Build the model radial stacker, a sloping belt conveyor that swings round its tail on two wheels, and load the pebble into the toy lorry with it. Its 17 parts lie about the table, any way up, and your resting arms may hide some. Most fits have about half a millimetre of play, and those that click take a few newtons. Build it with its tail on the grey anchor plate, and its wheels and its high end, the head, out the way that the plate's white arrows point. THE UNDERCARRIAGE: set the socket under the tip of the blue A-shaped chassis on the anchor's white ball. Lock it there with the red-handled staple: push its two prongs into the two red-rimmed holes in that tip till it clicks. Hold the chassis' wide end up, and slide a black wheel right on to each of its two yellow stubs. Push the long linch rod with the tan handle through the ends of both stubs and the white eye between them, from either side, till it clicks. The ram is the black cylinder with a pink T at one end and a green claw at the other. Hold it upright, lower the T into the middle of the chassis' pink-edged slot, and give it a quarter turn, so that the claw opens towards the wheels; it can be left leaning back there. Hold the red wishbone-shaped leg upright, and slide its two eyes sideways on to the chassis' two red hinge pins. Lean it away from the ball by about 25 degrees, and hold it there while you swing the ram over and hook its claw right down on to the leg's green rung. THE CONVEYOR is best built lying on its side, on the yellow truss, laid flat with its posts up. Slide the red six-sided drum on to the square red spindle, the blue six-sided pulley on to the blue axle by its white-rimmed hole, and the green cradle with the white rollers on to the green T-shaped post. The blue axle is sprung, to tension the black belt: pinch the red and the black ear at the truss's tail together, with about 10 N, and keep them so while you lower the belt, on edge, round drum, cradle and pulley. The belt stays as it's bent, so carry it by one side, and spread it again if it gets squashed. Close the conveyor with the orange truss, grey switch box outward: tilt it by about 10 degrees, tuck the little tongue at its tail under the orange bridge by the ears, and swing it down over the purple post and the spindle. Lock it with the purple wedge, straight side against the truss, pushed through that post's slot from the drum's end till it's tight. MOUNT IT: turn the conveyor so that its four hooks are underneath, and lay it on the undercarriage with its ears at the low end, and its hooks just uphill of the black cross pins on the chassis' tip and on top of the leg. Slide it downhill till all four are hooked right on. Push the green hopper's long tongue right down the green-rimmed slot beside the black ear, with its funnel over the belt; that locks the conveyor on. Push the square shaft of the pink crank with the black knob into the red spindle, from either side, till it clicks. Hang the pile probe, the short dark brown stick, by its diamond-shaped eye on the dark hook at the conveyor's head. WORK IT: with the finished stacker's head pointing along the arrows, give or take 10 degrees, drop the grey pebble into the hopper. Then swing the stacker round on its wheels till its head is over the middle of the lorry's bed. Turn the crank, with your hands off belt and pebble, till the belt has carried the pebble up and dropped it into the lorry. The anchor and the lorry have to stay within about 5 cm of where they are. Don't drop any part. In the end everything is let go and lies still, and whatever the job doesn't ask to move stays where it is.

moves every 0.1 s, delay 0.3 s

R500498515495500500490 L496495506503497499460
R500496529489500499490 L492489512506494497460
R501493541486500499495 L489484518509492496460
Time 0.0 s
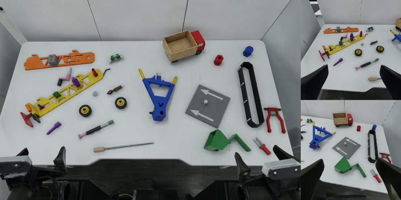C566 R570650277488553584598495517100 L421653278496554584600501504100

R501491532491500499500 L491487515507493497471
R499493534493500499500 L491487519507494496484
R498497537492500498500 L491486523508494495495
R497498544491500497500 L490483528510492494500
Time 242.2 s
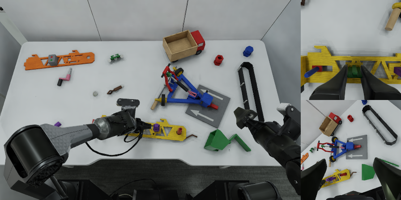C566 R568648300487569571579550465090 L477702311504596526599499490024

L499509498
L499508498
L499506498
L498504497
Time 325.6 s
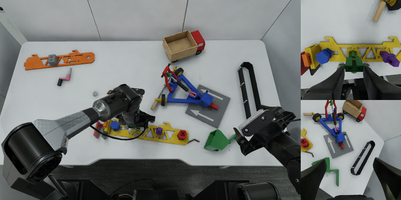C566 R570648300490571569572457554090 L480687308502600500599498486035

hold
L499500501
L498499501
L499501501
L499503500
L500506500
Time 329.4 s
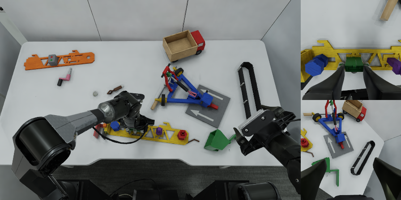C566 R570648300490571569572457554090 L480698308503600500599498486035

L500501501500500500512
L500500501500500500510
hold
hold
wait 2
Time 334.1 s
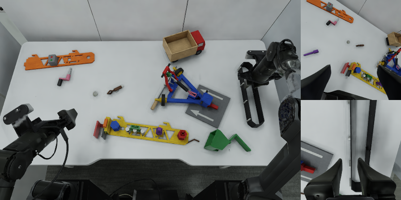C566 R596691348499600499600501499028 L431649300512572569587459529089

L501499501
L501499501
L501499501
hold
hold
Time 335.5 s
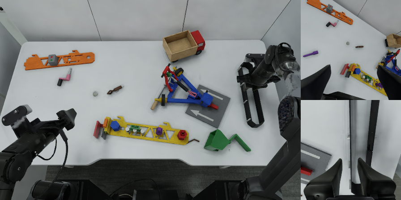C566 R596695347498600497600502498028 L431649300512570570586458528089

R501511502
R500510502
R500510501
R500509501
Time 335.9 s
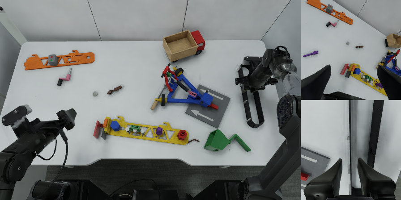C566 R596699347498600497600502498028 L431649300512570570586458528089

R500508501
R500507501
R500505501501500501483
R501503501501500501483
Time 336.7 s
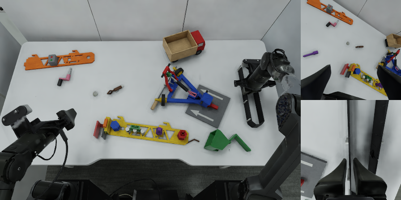C566 R597703347498600497600502498012 L431649300512570570586458528089

R499501501501500501489
R499501500500500501489
hold
hold
hold
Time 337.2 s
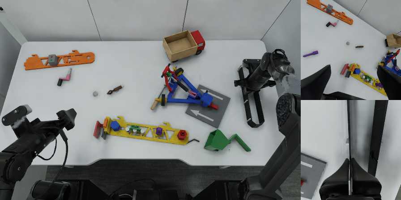C566 R597703347498600498600502498002 L431649300512570570586458528089

hold
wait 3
R499486500 L506512504498505504473
R499472500 L511524508496510508473
R496461493502499500498 L513533508493513509484
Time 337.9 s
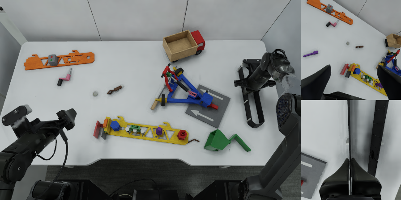C566 R597703347498600498600502499003 L431649300512570570586458528089

R494453487504498499498 L513536506492513510500
R493454485505498498498 L512533503492512508500
R487459481505496498498 L512531500492511508500
R480463478504493498498 L510530498492511508500
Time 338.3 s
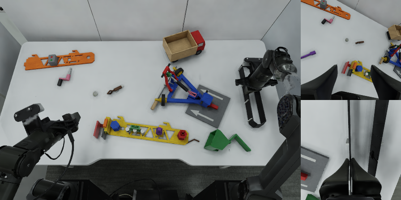C566 R596698345498600497600502498003 L435656301515574566591464520063

R476464476505491498498 L511531497491511509500
R483473483504493499498 L507523498493507506500
R479476485504492499498 L506522498494507507500
R474476484504490499498 L506524496493508507500
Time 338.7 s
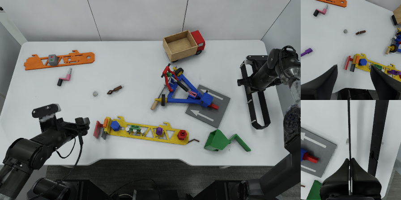C566 R592686340498600502600501503003 L439665301517581557596473511063

R467474481504487499498 L508529495491509508500
R475479486504490499498 L505523496493507506500
R473481487504489499498 L504523496493507507500
R469482486504487499498 L504525495493508508500
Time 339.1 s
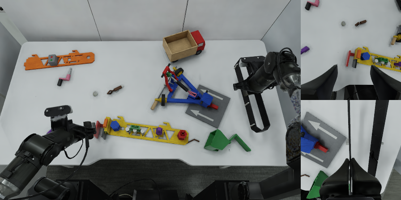C566 R585680334499600505599501512003 L441672300516586549598480504063

R463481484504484499498 L505529494491510509500
R461482484504482499498 L505532496490510510500
R460483484504482499498 L504534498489509511500
R464485486503483499498 L503532500490508510500
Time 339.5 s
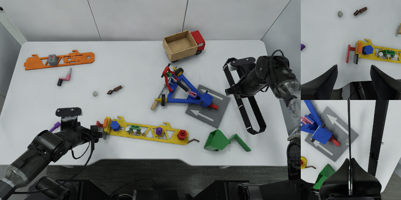C566 R575675330498600508597500526003 L443679298514590541599486497063

R463486486503483499498 L501521500493505507500
R462487485503482499498 L500510501497503504500
R465488486503484499498 L500503502
R465489486503483499498 L500501502
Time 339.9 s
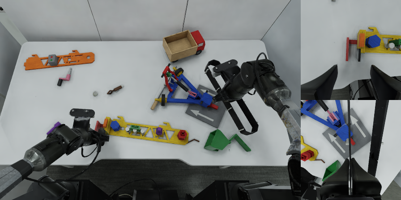C566 R562671326496599510590499544003 L445690297507596528599496489063

R464490485503482499498 L499501502
R467490486503483499498
R466490486503483499498
R464490485503483499498
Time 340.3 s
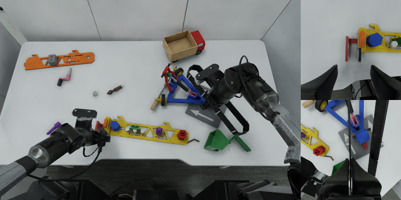C566 R549670321495599509580499560003 L445691297506596527599497488063

R466490487503484500498
R465492487503483499498
R464494486502482499498
R464496486501483498498
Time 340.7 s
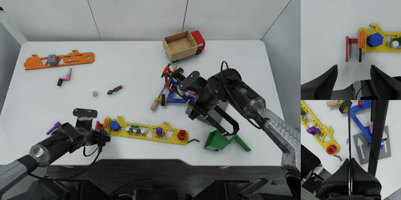C566 R537669316493599508567498574003 L445691298505596527599498487063

R464498485501483498498
R463499484501483498498
R464500484501484498498
R464503484500484497498
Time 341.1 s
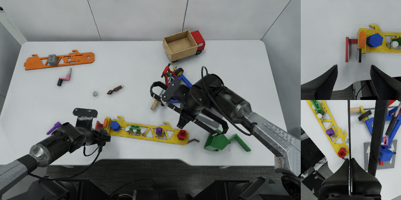C566 R526668311492599507552498586003 L445691298505596527599498487063

R463506484500484496498
R465507485500485496498
R475504489501489497498
R481506494500492497498
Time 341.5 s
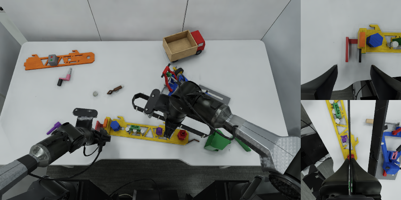C566 R513671305493600504536498593003 L445691298505596527599498487063

R484508498500493497498
R485509500500494496498
R487508500501495496498
R489505500501496497498
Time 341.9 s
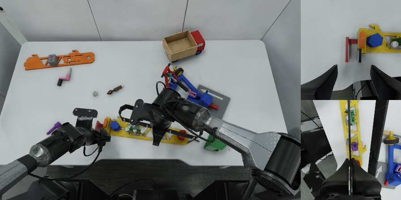C566 R505674301497600501524500597002 L445691298505596527599498487063

R492502501501496498498
R493501502501497498498
R493501502501497498498
R493501501501497498498
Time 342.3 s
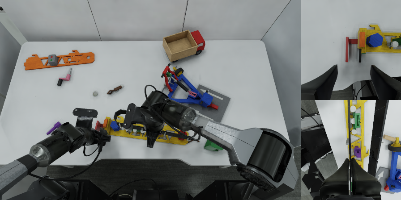C566 R501679300501600499520501598003 L445691298505596527599498487063

R493501501501497499498
R495499501502497499498
R497496502
R498495502
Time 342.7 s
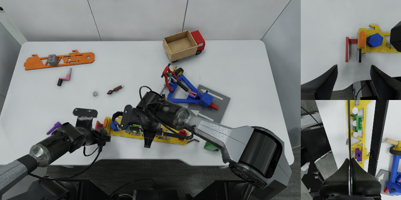C566 R499681300503600498518502598003 L445691298505596527599498487063

R499494502
R499495502
R499495502
R499495502
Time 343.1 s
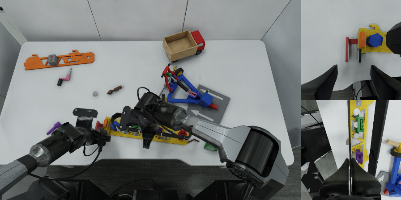C566 R498682300503600497516502599003 L445691298505596527599498487063

R500496502
R500497501
hold
hold
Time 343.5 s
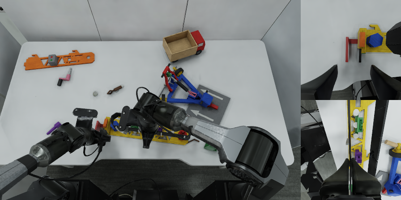C566 R498681300504600499515501599003 L445691298505596527599498487063

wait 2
L501509503
L501518506
L502524508
L501525507
L500519504
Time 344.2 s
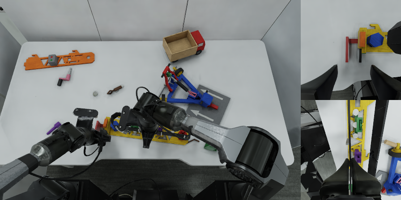C566 R498681300504600499515500599003 L445692298505596526599499487063

L499516503
L499514502
L499511500
L499509499
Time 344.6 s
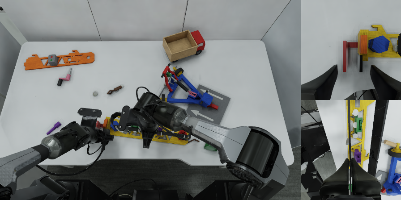C566 R498681300504600499515500599003 L446699301505596526599499486063

L499507499
L499506498500500499495
L498504498500500499495
L498503498500500499493
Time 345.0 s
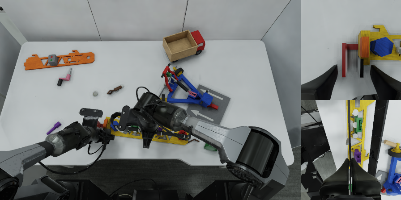C566 R498681300504600499515500599003 L446702302505596527599499486063

L498503497499500500493
L499503497499500500493
L499503497499499500493
L498502497499499500493
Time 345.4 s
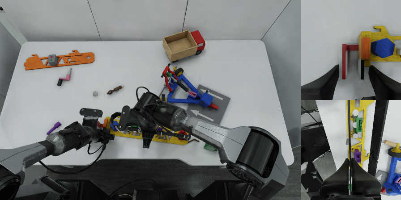C566 R498681300504600499515500599003 L446702302505596527599498486055

L498502497499499500493
L498502497499500500494
L498502497499499500495
L498501497
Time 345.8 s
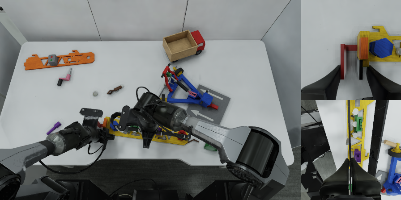C566 R498681300504600499515500599003 L446702302506596527599498485047

L497501497
L497502497
L499501497499499501495
L500501496499499501506
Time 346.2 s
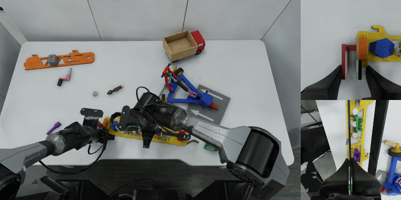C566 R498681300504600499515500599003 L446703302506596528599498484044

L502501496
L504501496
L505501496
L507501496
L505501497
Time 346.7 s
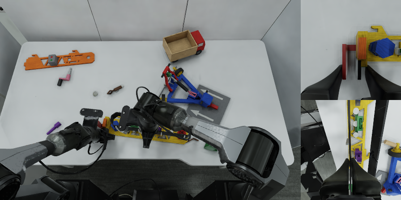C566 R498681300504600499515500599003 L446703302506596528599498486042

L504501498
L503501499
L503501499
L503501499
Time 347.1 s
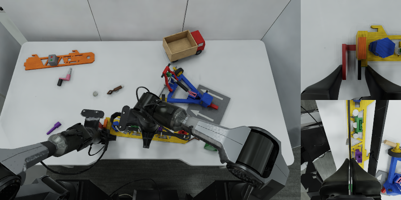C566 R498681300504600499515500599003 L447703301506596527599498487042

L503501499
L502500500
hold
hold
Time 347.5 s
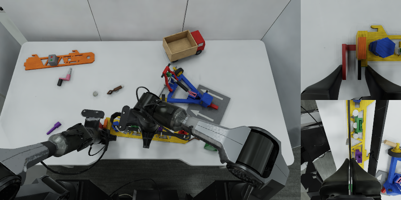C566 R498681300504600499515500599003 L448703301506596527599498487042

hold
L499500501500500499490
L497500501
L495500501500500500492
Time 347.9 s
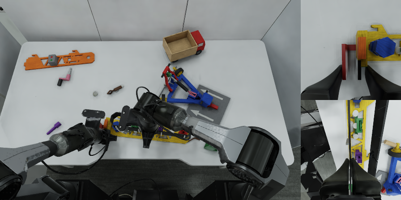C566 R498681300504600499515500599003 L448703301505596527599499487042

L492500501500499500495
L492500501500498500504
L491500501500497500505
L492500500500497500515
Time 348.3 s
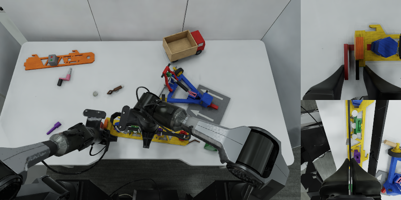C566 R498681300504600499515500599003 L448703301506596527599498484034

L494500500500498500511
L496499500501498499506
L497499500
L498498501
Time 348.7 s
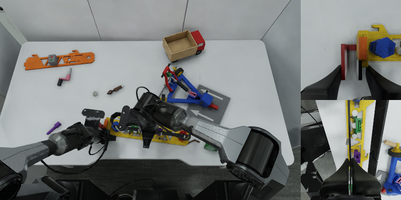C566 R498681300504600499515500599003 L447703301505596526599499485047

L499497503
L500497504
L501497503
L501498502
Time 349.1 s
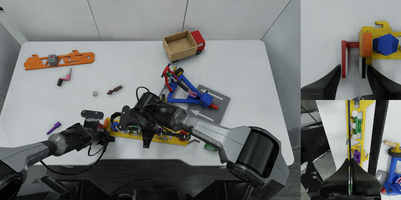C566 R498681300504600499515500599003 L446704300504597525599499485050

hold
hold
hold
hold
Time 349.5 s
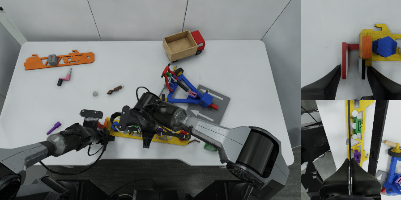C566 R498681300504600499515500599003 L446703301506596527599498486050

L499486496
L499473493
L496460489502500498500
L494453488505499496500
L492447496511496493540
L490444504514493491540
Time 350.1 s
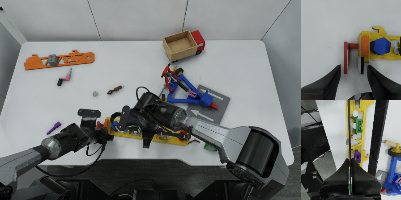C566 R498681300504600499515500599003 L445698300507595529599497487050

L485441511516490490526
L483439513517489490507
L479437510517488491500
L477436507517487491500
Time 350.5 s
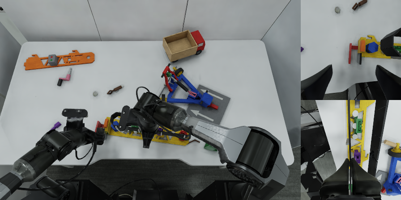C566 R498681300504600499515500599003 L442681299512590542599490492086

L476437497515488493500
L477439489513489494500
L486459489508494496500
L495479493503498498500
